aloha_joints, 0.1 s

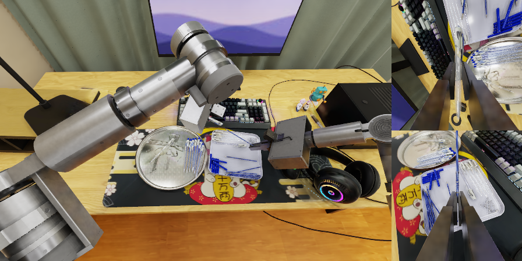R joints 134 -88 -92 -67 43 90 -55, 576 -119 74, 27 65 -71, 90 -42 -5, 1. L joints -144 -105 147 -66 -25 90 53, 636 39 159, 34 -14 -93, -85 37 -37, 8. Camera 287 71 567, 58 0 -81, 1 -100 0
[-2.514, -1.835, 2.573, -1.151, -0.432, 1.566, 0.928, 0.10, 2.336, -1.531, -1.602, -1.167, 0.752, 1.567, -0.965, 0.01]

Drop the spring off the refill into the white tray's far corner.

[-2.498, -1.837, 2.566, -1.134, -0.431, 1.524, 0.922, 0.00, 2.356, -1.520, -1.619, -1.186, 0.711, 1.608, -0.921, 0.00]
